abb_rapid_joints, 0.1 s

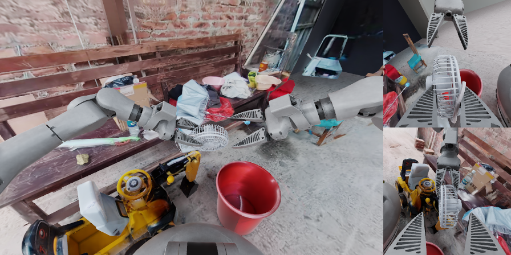R joints -47 -74 4 -123 32 -14 58, 481 -115 717, 33 76 -56, 89 -5 45, 101. L joints 13 59 40 -108 -28 7 -58, 509 6 667, 14 -85 -51, -92 7 -38, 55. Base. Camera 42 28 1059, 80 2 -60, 2 -100 0
T_ROB_R: MoveAbsJ [-46.9,-73.7,3.5,-122.6,31.9,-13.6,58.1], vmax, fine, tool0;
T_ROB_R: g_MoveTo 101.1;
T_ROB_L: MoveAbsJ [13.1,59.5,39.6,-107.6,-27.8,7.0,-57.9], vmax, fine, tool0;
T_ROB_L: g_MoveTo 54.7;
Set_base [0.0,0.0,0.0];

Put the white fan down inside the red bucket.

T_ROB_R: MoveAbsJ [-42.2,-72.4,-3.6,-123.2,29.9,-15.0,56.1], vmax, fine, tool0;
T_ROB_R: g_MoveTo 101.3;
T_ROB_L: g_MoveTo 14.0;
Set_base [0.1,-0.1,0.0];
